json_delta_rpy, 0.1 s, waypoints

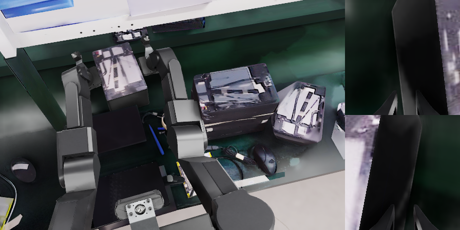R 813 -118 48, 43 40 -81, 25 -91 -32, 19. L 800 68 52, 43 -32 -85, -3 -94 34, 19. Base. Camera 56 -23 992, 48 -14 -87, -28 -96 0

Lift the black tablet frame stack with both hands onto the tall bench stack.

{"right": {"position": {"x": -3.3, "y": 16.8, "z": 22.2}, "rotation": {"roll": 0.9, "pitch": -1.2, "yaw": 2.1}, "grip": 0.24}, "left": {"position": {"x": -4.2, "y": -13.8, "z": 24.5}, "rotation": {"roll": -1.1, "pitch": -1.4, "yaw": -2.1}, "grip": 0.24}}
